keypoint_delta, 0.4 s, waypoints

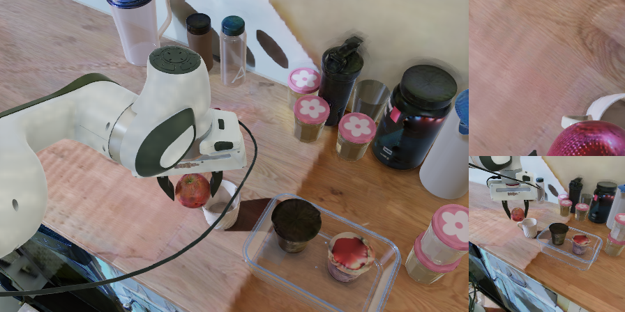R -80 743 460, -1 100 0, 99 1 12, 68. Camera 882, 0 81 59, 100 0 0

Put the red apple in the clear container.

R633496424509500532493499467
